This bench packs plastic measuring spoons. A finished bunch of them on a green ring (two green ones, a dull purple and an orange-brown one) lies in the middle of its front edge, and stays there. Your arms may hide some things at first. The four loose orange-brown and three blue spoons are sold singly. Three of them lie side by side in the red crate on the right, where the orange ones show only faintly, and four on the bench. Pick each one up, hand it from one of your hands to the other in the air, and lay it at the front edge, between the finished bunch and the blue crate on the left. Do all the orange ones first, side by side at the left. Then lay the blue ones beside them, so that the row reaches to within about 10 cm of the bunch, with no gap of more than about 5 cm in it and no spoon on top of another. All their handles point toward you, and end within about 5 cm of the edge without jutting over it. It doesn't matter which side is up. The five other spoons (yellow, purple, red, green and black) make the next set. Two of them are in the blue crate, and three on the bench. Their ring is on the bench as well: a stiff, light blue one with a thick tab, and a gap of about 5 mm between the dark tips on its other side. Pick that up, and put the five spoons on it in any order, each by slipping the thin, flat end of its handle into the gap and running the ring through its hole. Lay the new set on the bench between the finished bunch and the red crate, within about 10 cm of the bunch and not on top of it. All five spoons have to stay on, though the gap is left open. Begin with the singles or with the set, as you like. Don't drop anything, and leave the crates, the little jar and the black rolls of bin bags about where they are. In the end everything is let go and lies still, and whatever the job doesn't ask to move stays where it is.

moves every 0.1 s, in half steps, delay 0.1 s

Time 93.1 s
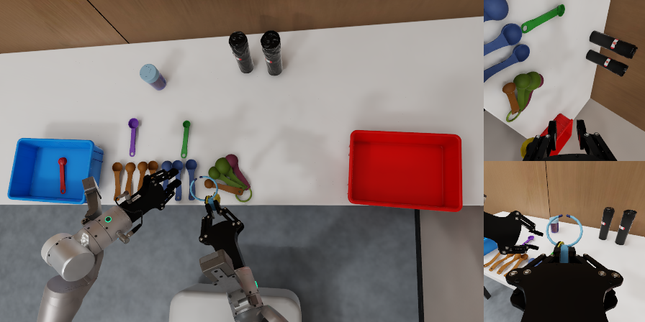C576 R456666258463523590407500462011e542655147 L433680277555559560514423563026e370662164

L487538554516538559500
L487538554516538559500
L487534556518538559500
L487534556518538559500
L487536554516538559500
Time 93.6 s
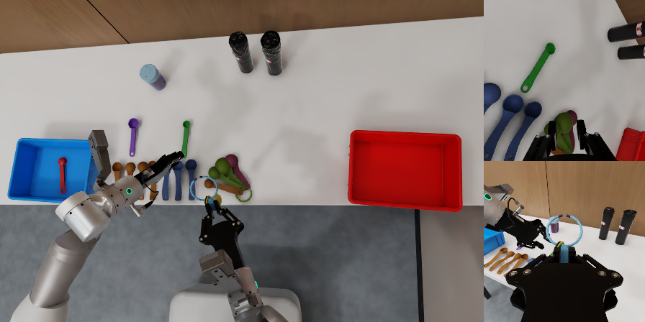C576 R456666258463523590407500462011e542655147 L429691290537576553571440536026e367650184

L491534553516538557500
L495534553516538555500
L493534551516538555500
L494526541513532547500
L495520533510524537500
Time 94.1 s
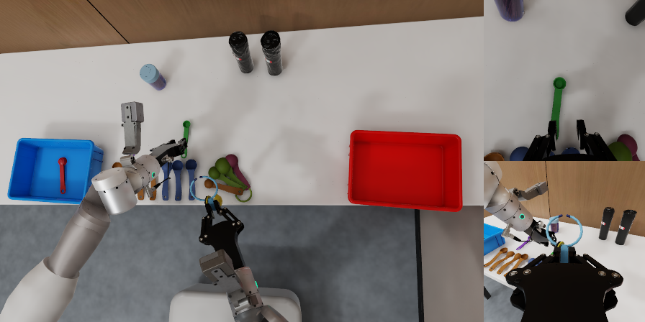C576 R456666258463523590407500462011e542655147 L426702302515582556598482500026e373639197

L500514524507516525500
L502510518504512520500
L503502510503508510500
L504498504
hold
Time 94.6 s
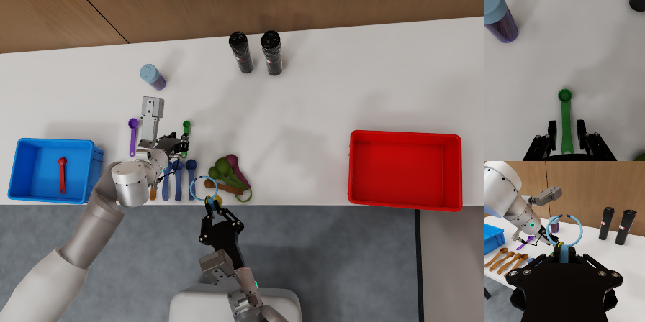C576 R456666258463523590407500462011e542655147 L425705307507581558599500488026e379634202

hold
hold
hold
hold
hold
